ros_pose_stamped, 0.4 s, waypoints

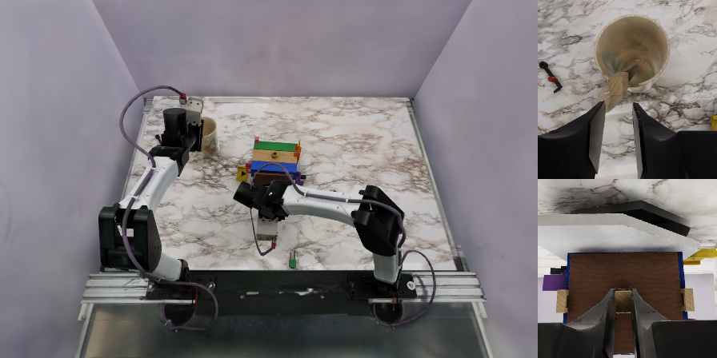R 279 25 96, 50 -4 -87, 7 100 -1, 14. L 439 282 177, 85 -4 -52, -12 -98 -13, 27. Camera -162 46 951, 50 -1 -87, -1 -100 1
right_pose: {position: {x: 0.2793, y: 0.0254, z: 0.0956}, orientation: {x: 0.033, y: 0.966, z: -0.013, w: 0.257}}
right_gripper: {position: 0.0140}
left_pose: {position: {x: 0.4387, y: 0.2824, z: 0.1769}, orientation: {x: -0.868, y: 0.087, z: -0.489, w: 0.026}}
left_gripper: {position: 0.0274}

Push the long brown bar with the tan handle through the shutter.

right_pose: {position: {x: 0.2816, y: 0.0272, z: 0.0960}, orientation: {x: 0.034, y: 0.964, z: -0.009, w: 0.264}}
right_gripper: {position: 0.0000}
left_pose: {position: {x: 0.4450, y: 0.2812, z: 0.1835}, orientation: {x: -0.850, y: 0.077, z: -0.521, w: -0.010}}
left_gripper: {position: 0.0280}
